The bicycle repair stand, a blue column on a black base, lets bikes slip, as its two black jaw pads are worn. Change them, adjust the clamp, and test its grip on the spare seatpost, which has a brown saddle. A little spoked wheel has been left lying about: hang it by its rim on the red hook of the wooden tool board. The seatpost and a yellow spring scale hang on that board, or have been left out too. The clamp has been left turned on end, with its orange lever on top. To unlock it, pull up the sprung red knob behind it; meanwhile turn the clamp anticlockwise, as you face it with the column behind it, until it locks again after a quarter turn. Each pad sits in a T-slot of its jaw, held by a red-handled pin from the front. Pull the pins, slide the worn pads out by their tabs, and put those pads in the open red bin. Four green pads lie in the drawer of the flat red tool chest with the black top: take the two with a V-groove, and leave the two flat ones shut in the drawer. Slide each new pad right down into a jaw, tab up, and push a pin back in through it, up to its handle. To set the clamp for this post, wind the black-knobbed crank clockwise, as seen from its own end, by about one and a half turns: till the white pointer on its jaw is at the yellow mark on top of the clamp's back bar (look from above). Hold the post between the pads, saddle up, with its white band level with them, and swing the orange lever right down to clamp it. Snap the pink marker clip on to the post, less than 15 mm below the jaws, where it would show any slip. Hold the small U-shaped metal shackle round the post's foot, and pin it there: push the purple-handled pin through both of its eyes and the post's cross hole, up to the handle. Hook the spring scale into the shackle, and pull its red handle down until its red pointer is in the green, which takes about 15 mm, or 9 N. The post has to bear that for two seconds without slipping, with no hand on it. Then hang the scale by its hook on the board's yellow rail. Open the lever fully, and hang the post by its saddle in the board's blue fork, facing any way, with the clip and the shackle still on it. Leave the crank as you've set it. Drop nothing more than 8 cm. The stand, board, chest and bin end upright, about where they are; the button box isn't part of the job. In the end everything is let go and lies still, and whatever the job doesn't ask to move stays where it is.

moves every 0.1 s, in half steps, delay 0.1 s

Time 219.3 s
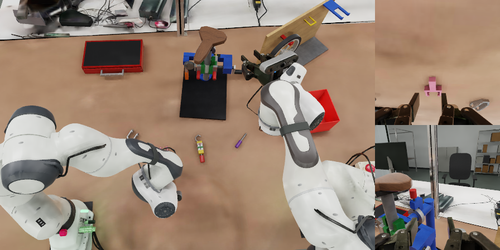C566 R552707414458524588590499543049e593680248 L471803341490575566401500486036e404659308

L498534527
L498542531
L499536529
L499526525
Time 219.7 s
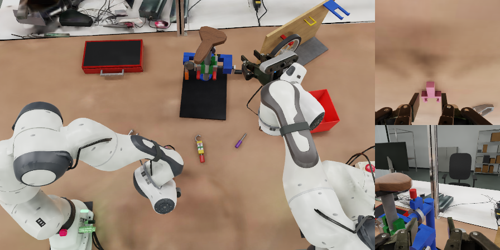C566 R552707414458524588590499543049e593680248 L470809346490574566401500486036e407662313

L502522520
L501524522
L502518513501500498464
L501508503501500498464
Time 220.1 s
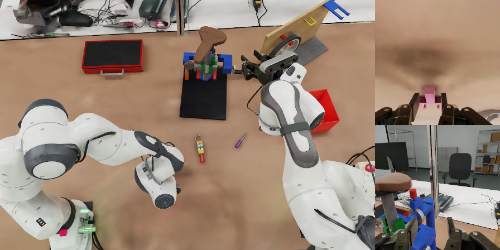C566 R552707414458524588590499543049e593680248 L469814350490574567401500486035e409665317

L502498497501502498467
L501498498502500501477
L500498500500500500486
L502500501500500500487
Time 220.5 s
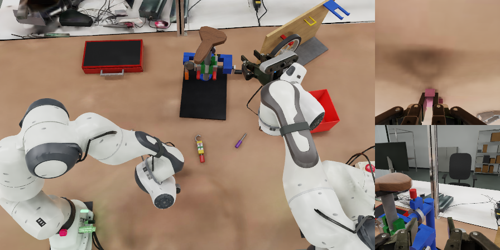C566 R552707414458524588590499543049e593680248 L469814351491574567401500486013e409665317

L500500500500500500487
hold
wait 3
L500486500
L500472500
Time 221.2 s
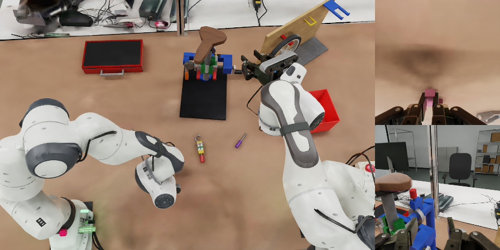C566 R552707414458524588590499543049e593680248 L469814351491574567401500486013e409665316

L500440500
L499420497
L497444498
L495484497
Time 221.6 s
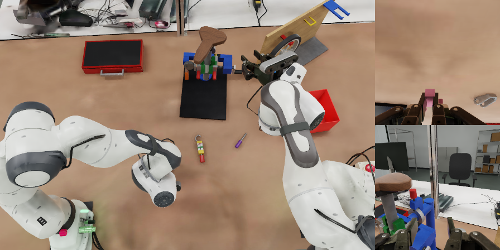C566 R552707414458524588590499543049e593680248 L470802351491573568401501486013e403659311

L497514498
L502506501
L503496502
hold
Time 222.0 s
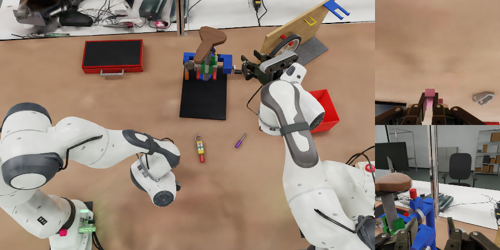C566 R552707414458524588590499543049e593680248 L469802351490574567401500486013e402658309

hold
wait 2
L510488511
L520476521500502500490
L542450544500506500490
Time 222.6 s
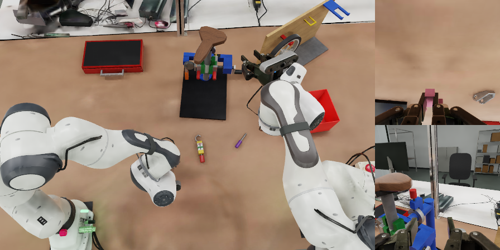C566 R552707414458524588590499543049e593680248 L471800352491573567401500486013e401658309

L550438556499506502490
L557428564499506502490
L558432563497506501490
L556432562497508501490
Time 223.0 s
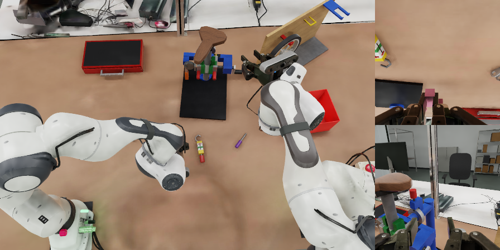C566 R552707414458524588590499543049e593680248 L482787364494573568400500490013e398656308

L557430564496508502490
L558430563497508501490
L559432561497508501490
L558436563497508501490
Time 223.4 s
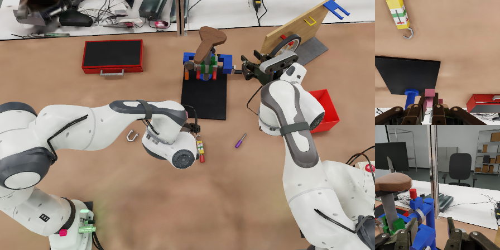C566 R552707414458524588590499543049e593680248 L494771377498574567400500497013e397656310

L560434564497508501490
L560432564497508501490
L560432564497508501490
L560434564497508501490
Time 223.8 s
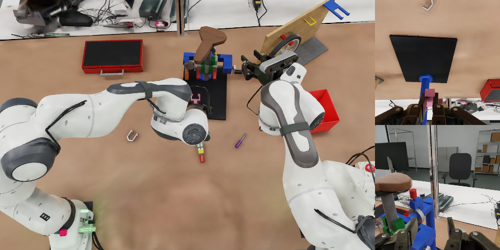C566 R552707414458524588590499543049e593680248 L506756390502575566400501503013e399659314

L560434564497508501490
L534464537
L508492510
L495510492
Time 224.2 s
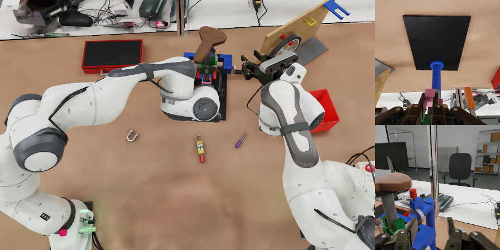C566 R552707414458524588590499543049e593680248 L516745400505576565400501507013e402662320

hold
L500498504
hold
hold
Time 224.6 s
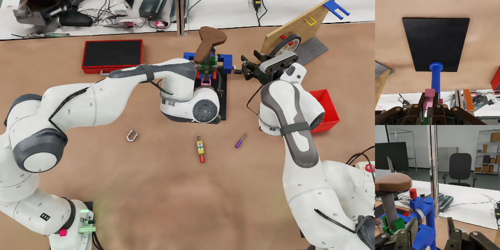C566 R552707414458524588590499543049e593680248 L515745400505576565400501507013e402662319

hold
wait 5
L499500506
L500500512
L501500522
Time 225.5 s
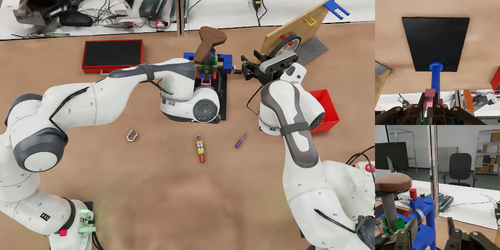C566 R552707414458524588590499543049e593680248 L515746401505576565400501507013e402663320

L502502527501502498490
L501502529
L502502524
L502498513
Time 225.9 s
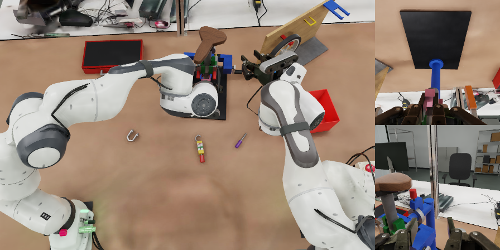C566 R552707414458524588590499543049e593680248 L515746406506575565400501508013e402664322

L503498511
L500498512
L500500516
L501500522
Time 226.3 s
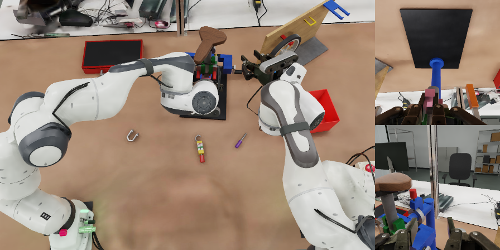C566 R552707414458524588590499543049e593680248 L516746407506576565400501508013e402665323

L500498528
L499498529
L499496518
hold
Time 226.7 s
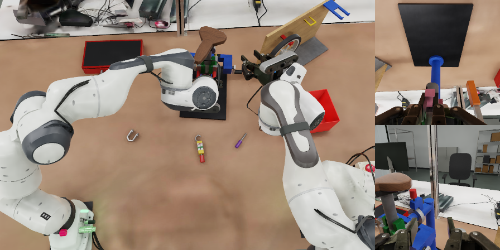C566 R552707414458524588590499543049e593680248 L516746411506575565400501508013e403666325

hold
hold
L501498498502500501514
L501498498502500501507
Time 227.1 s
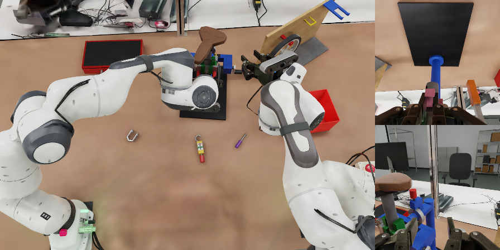C566 R552707414458524588590499543049e593680248 L516746412506575565400501508013e403666325

L501498498500500500507
hold
L497498486
L499492467
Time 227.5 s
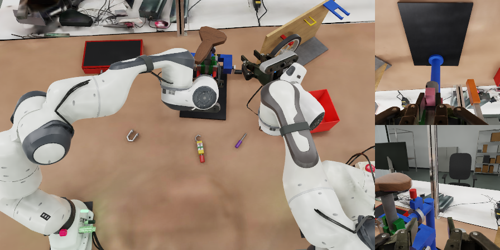C566 R552707414458524588590499543049e593680248 L516745411506575566400501508020e403666324

L494474448
L489460440500496500500
L475476452496486495540
L466500468491480492540
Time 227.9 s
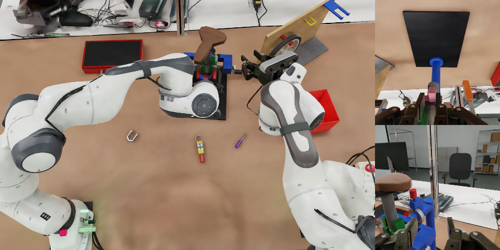C566 R552707414458524588590499543049e593680248 L514740401505575566400502505022e400661319

L455528485487474487539
L453534488486470485529
L451536485488470486521
L452534483488470486511
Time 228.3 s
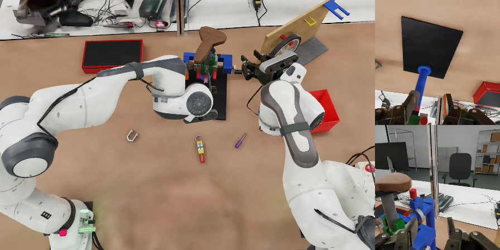C566 R552707414458524588590499543049e593680248 L505745397499581559402511484055e397658315

L451534485486468485500
L452534487485468486500
L454534487487470487500
L455534485488470486500
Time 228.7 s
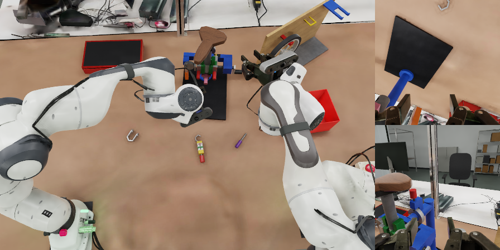C566 R552707414458524588590499543049e593680248 L495752395495587550410518460062e394656313

L454534484489468487500
L453532486489468487500
L457532486491468488500
L456532488491468488500
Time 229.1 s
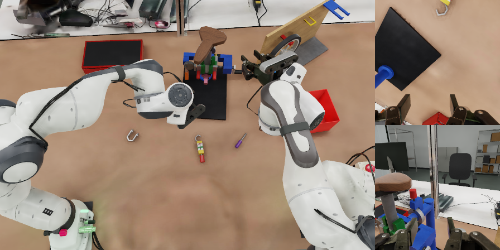C566 R552707414458524588590499543049e593680248 L485759392493591541425522438062e391655311

L456532488490466489500
L459530487490466489500
L459530487492466490500
L459530487492466490500
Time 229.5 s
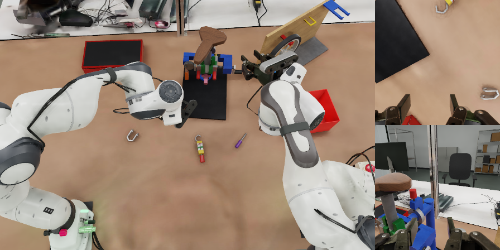C566 R552707414458524588590499543049e593680248 L476766389491594532446522419062e389654309

L459530487492466490500
L458530489492466490500
L459530487493466491500
L460530485493466491500
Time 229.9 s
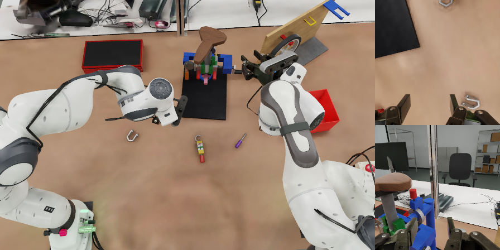C566 R552707414458524588590499543049e593680248 L467773387490597524471520406062e387653308

L462528486493466491500
L459530487493464491500
L460528490495464492500
L462528489495466492500
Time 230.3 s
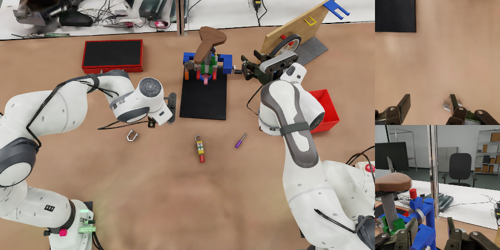C566 R552707414458524588590499543049e593680248 L458779385490598516498516401062e385652307

L463528487495466492500
L461530488494464494500
L461528488494464494500
L464526490496466495500
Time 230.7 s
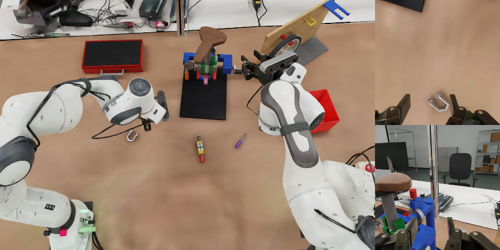C566 R552707414458524588590499543049e593680248 L449785382491599510526512404062e384652307

L465526488496466495500
L463528487496464495500
L462528489496464495500
L462528489496464495500
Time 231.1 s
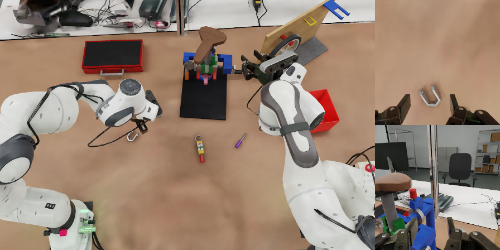C566 R552707414458524588590499543049e593680248 L441791380493600504551507415062e383652307

L467526489496468495500
L473520491496474495500
L478516494497478498500
L490508497498488499500
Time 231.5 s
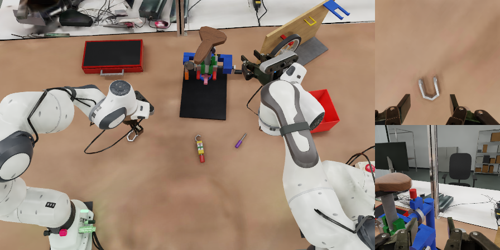C566 R552707414458524588590499543049e593680248 L434796378495600500570503428062e381652308

L493508496498492499500
L491510495499490497500
L489512496499488497500
L490510497498488499500
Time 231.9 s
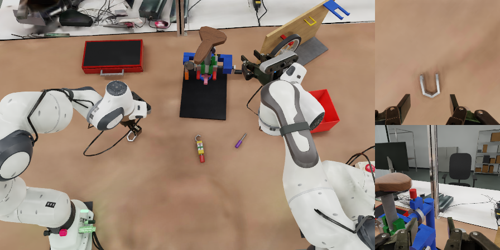C566 R552707414458524588590499543049e593680248 L432798378496600498576502434062e381652308

L490508497498490499500
L490510497498490499500
L492510498498492499500
L498504499
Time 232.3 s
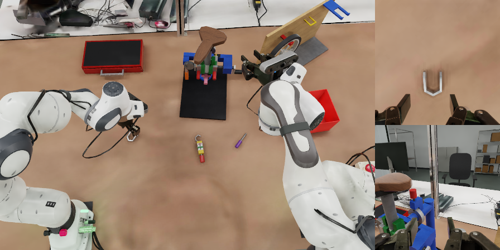C566 R552707414458524588590499543049e593680248 L429799377497600497580501441062e380652309

L504500500
hold
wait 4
L500512500
L499524497
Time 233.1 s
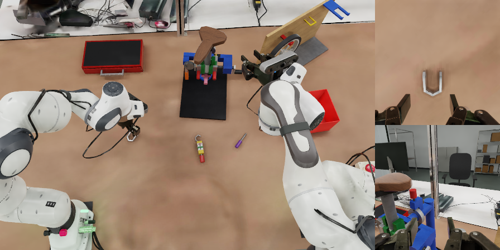C566 R552707414458524588590499543049e593680248 L429800377497600497581500441062e381652310

L498544499
L497554498501502498500
L497550501
L497540501
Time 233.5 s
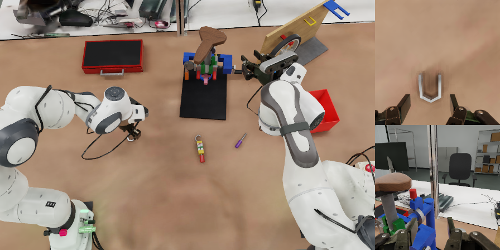C566 R552707414458524588590499543049e593680248 L429809376498600496581499441062e381655317

L499530502
L500532500
L499520502500500500460
L498506503500500500460
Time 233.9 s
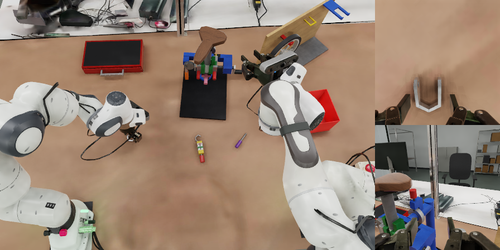C566 R552707414458524588590499543049e593680248 L429816375498600496581499441060e382658323

L500496504502500501460
L498498499500500500460
L498498499500500500461
L498500499500500500462
